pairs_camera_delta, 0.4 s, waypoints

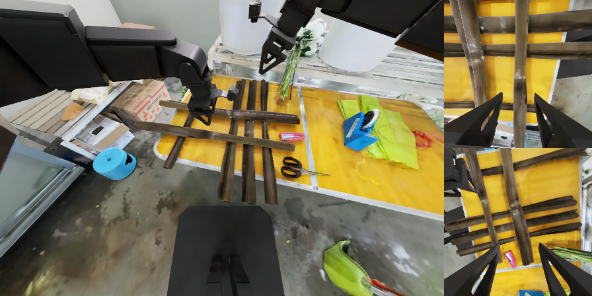R 135 -263 391, -29 38 88, 36 -81 47, 65. L -44 -110 439, 16 52 84, -18 85 -50, 57. Base. Camera 456, 0 -50 -86

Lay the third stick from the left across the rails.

done
